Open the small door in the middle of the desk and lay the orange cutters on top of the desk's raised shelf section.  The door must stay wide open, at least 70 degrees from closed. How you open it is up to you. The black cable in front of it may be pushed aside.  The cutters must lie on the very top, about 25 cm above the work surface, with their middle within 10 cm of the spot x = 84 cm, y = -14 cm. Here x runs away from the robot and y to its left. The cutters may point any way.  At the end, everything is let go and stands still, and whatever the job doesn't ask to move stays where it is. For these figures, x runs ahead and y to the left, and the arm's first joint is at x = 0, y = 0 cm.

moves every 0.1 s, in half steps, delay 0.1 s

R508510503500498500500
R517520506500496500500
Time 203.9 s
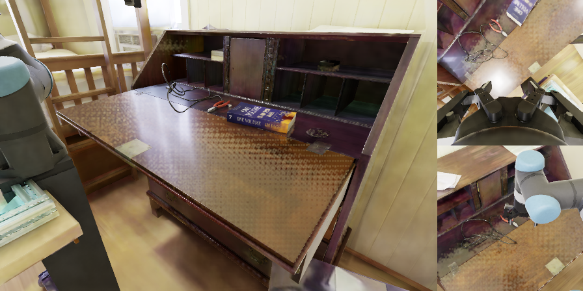C528 R443494427500600502509502400085

R544550513501486499500
R566578519501478496500
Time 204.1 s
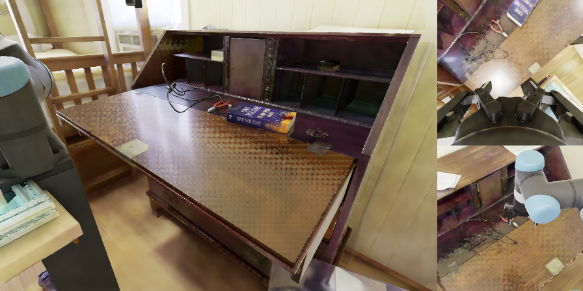C528 R444494427500600502510502400085

R594612528503462494500
R616638535504448490500
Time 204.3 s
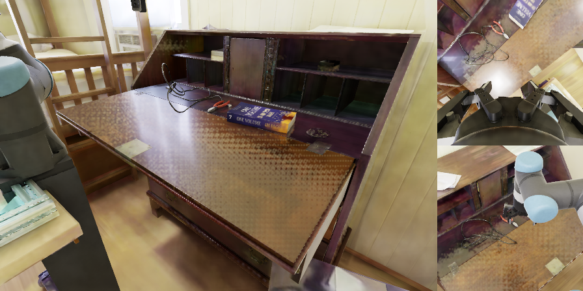C528 R449499429501600502515502401085

R630656538506436489500
R638666541507428487500
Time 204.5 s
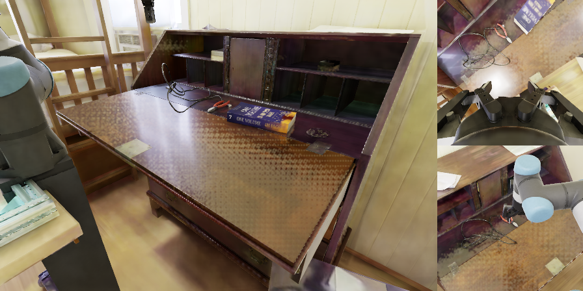C528 R454505431503600503524503403085

R641672541506422486500
R642674542506418486500
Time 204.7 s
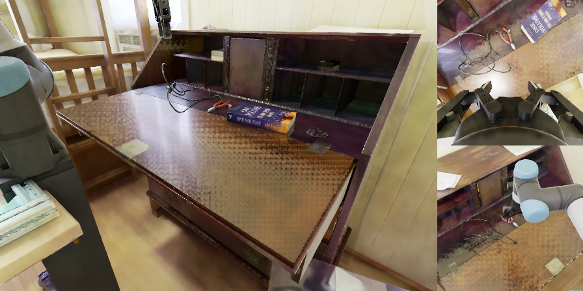C528 R465517434506600506541503409085

R642674542506420486500
R642676542506422486500
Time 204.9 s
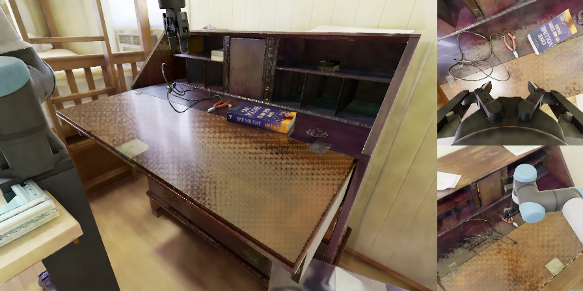C528 R472525436507599508553503415085

R634666540506432489500
R624656535504442490500
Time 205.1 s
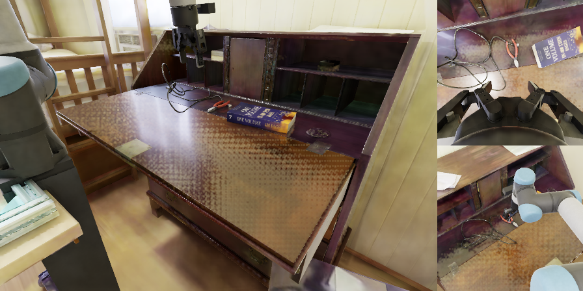C528 R481535439509599510566502425085

R597626528503458494500
R575598519501470496500
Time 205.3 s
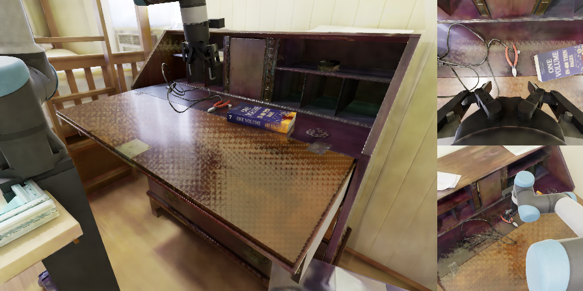C528 R488544441510599513575501434085

R548564512500482497500
R528540506501490499500
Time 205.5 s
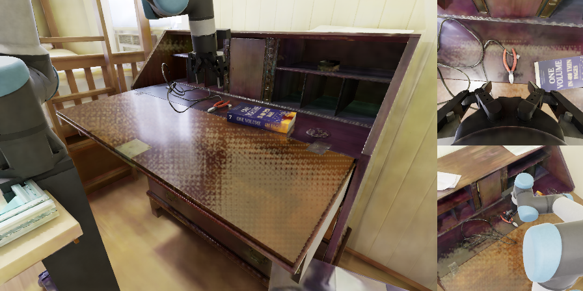C528 R494552443510599514581500441085

R514522503
R507512501
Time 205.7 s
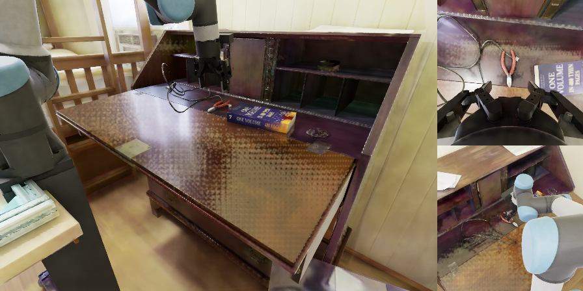C528 R496553443510598514582500442085

R503506500
R501504499
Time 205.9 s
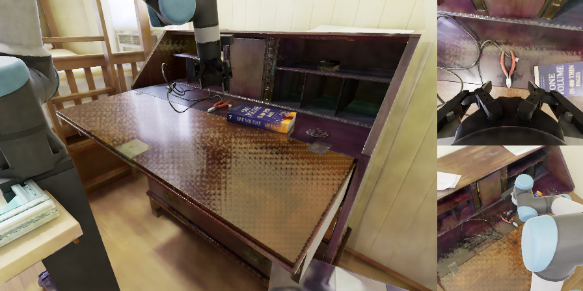C528 R496554443510598514582500442085

hold
hold
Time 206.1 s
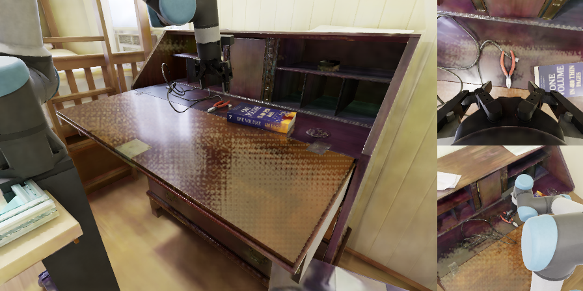C528 R496554443510598515582500442085

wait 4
R496512499500498500460
R492524497500496500460
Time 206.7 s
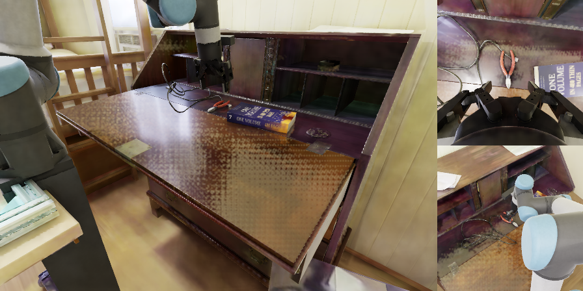C528 R496554443510598515582500442085

R489546497500494500460
R487562496499492501490
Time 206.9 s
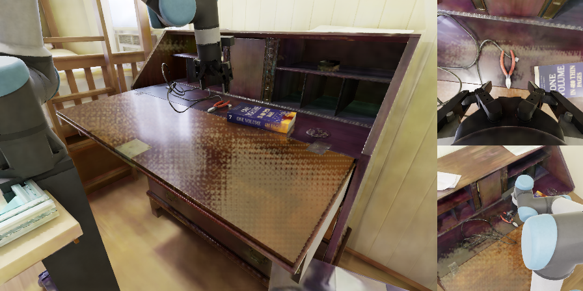C528 R496555443510598515582500443078

R489568497499494501465
R490568498499496501480
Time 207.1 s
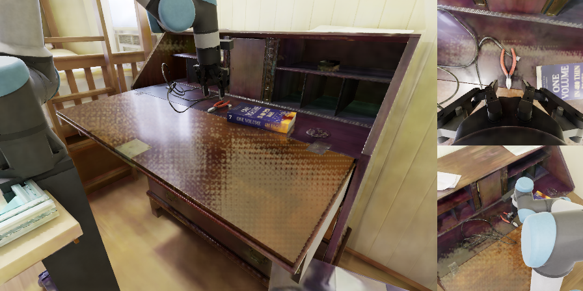C528 R495559443510598515583500445045

R494562500500496500491
R497556503500498500491
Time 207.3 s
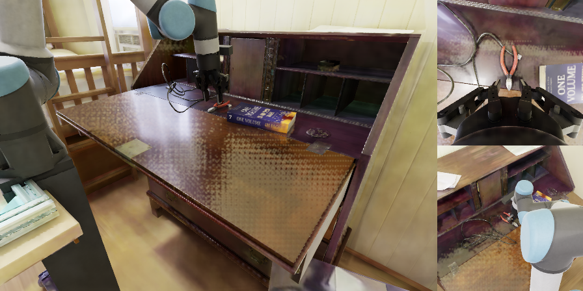C528 R495562443509598515584500445041

R497540503
R497528503
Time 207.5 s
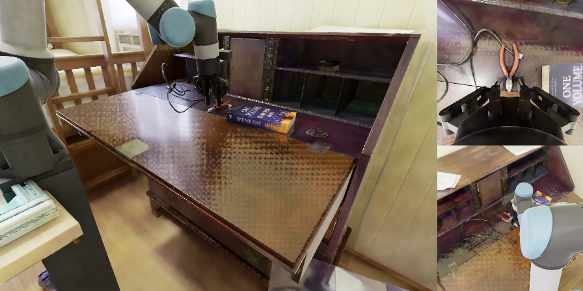C528 R495566443509598515584500445036

R496516501
R496510501
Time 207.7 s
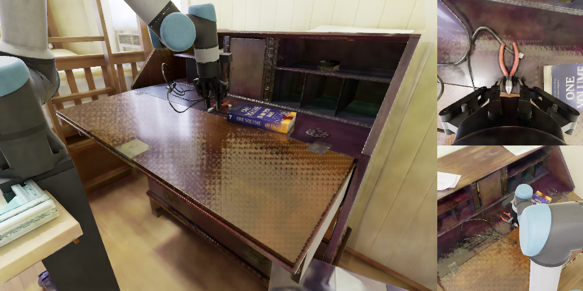C528 R495568443509598515584500446036

R496506501
R496504501
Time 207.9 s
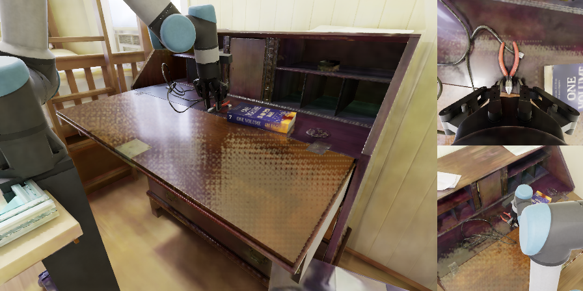C528 R495568443509598515584500446036

R496502501
R496502501
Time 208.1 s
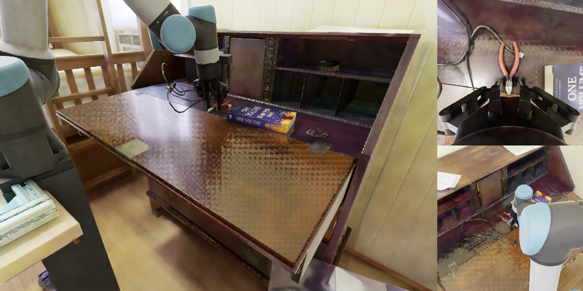C528 R495568443509598515584500446036

hold
hold
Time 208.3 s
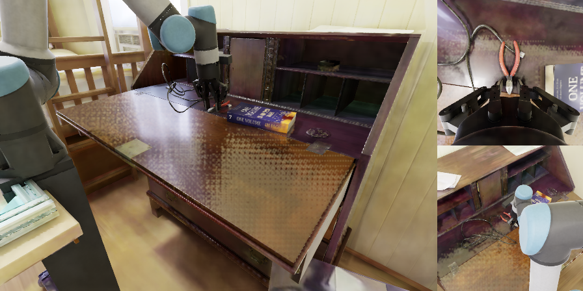C528 R495569443509598515584500446036

hold
hold
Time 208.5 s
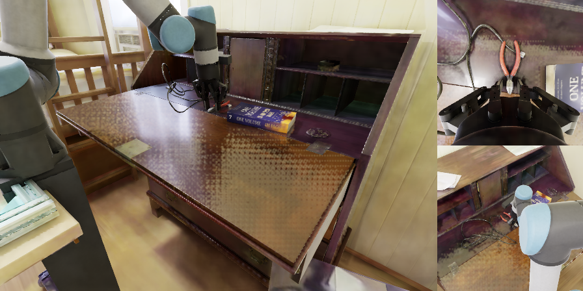C528 R494569443509598515584500446036

hold
R501498501500500500464
R501498501500500500464
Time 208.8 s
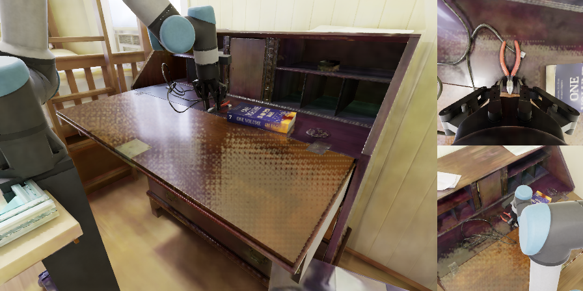C528 R494569443509598515584500446036

R501498501500500500464
hold
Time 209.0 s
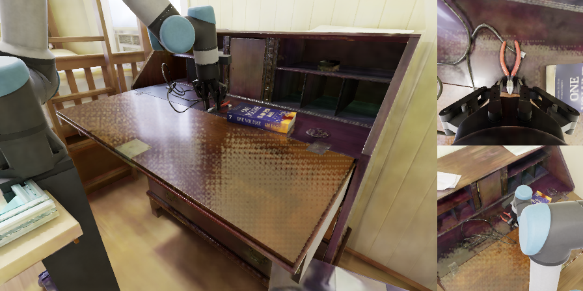C528 R495568443509598515584500446022

R503492494500500500478
R503492494500500500482
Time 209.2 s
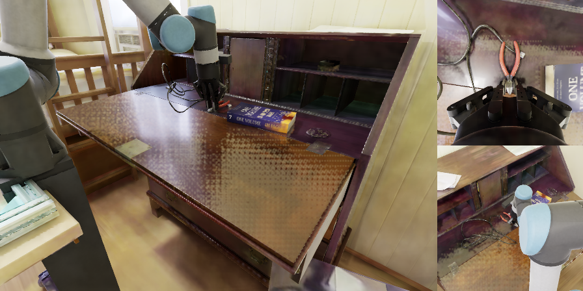C528 R495568443509598515584500446018

R503478494500500500482
R504468496500500500482
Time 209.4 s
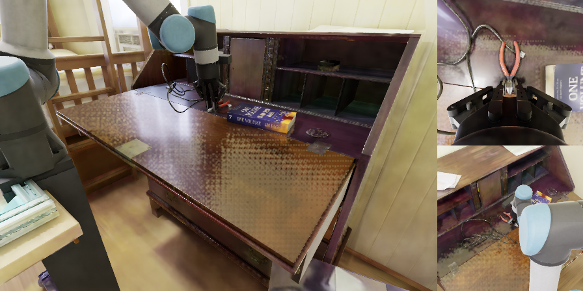C528 R495568443509599515584500446017

R504432496
R506400497
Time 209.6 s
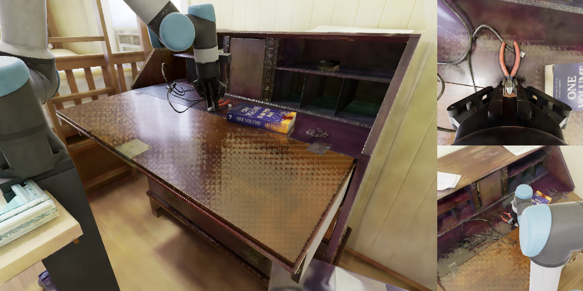C528 R494567443509599515584500446017

R507374496
R507356496
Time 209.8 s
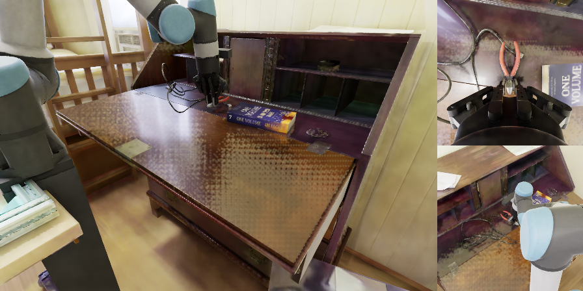C528 R495560443509599514584501446017

R507372496
R507392496
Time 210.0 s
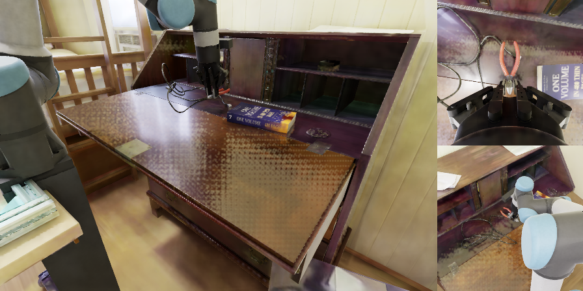C528 R495552443509599514584501446017

R504424496
R504452496
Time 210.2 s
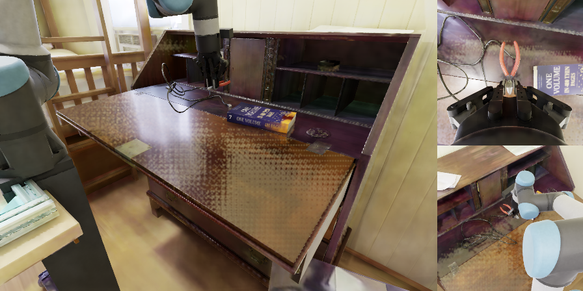C528 R495547442509599514584501446017

R504470496
R506482497
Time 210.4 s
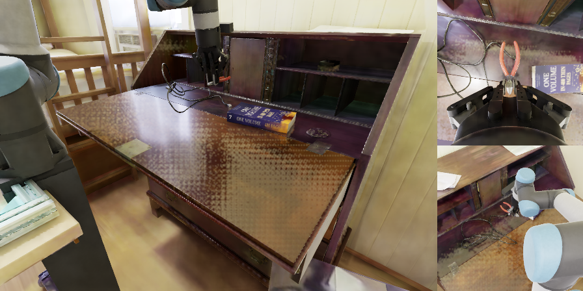C528 R495544442509599514584501446017

R506488497
R506490497
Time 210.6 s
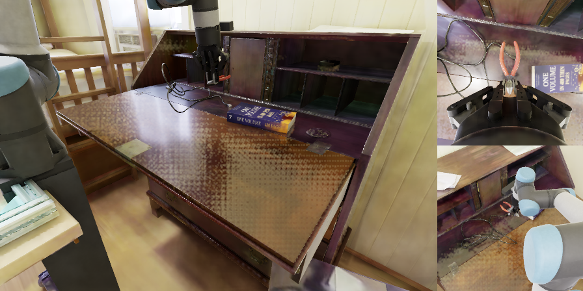C528 R495544442509599514584501446017

R506492497
R504494499
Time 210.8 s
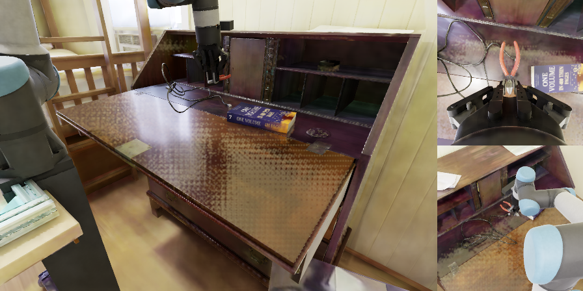C528 R495543442509599515584500446017

hold
hold
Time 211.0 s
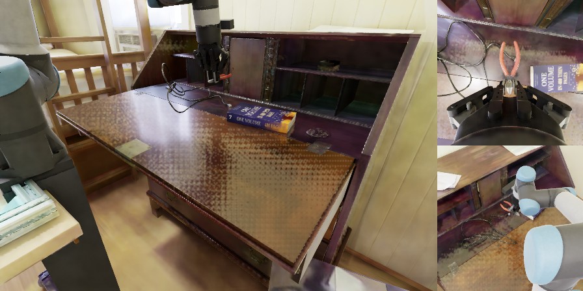C528 R495543442509599515584500446017

hold
hold
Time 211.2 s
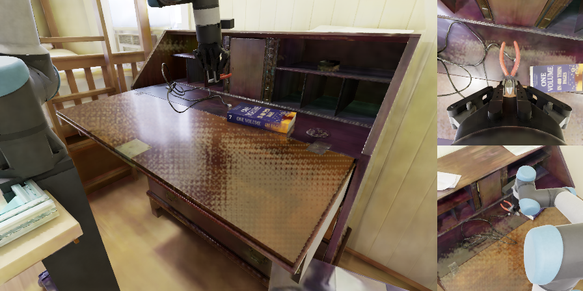C528 R496543442509598515584500446017

hold
R500490500
R501476501
R504436501500504500490
R507400504500508500490
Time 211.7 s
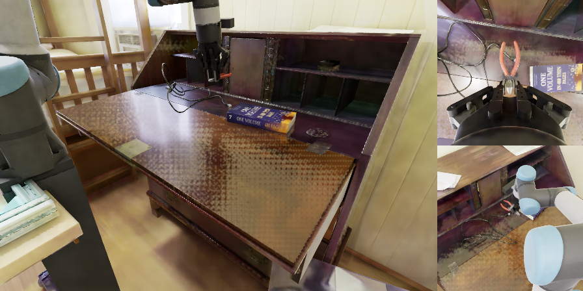C528 R496541442509598515584500446017

R511356506500512500490
R514324506500516500490
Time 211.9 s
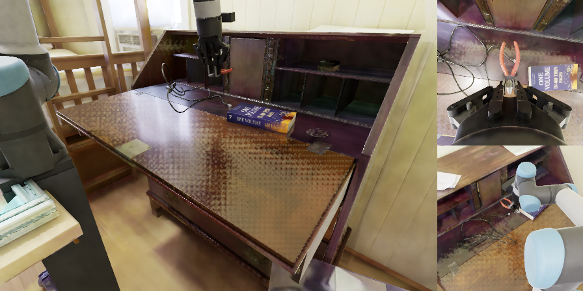C528 R497534442509598515583500444017

R518300510500518500490
R521288513500522500490
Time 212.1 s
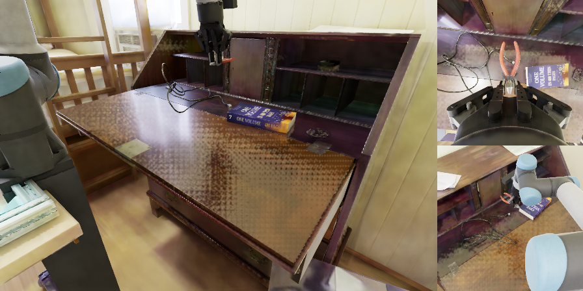C528 R498523443510598514581500441017

R536292529500524500490
R552300544500524500490
